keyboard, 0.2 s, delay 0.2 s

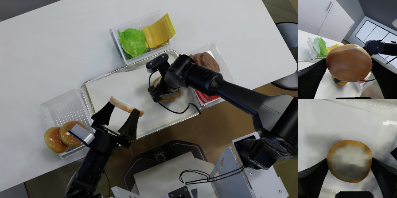R 56 731 169, -11 99 3, 84 7 54, 89. L -74 566 71, 45 1 89, 73 -59 -36, 91. Camera 756, 0 98 17, 100 0 0

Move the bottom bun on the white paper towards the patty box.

R> x11 L> d6 r2 s1 e2 l2 x12
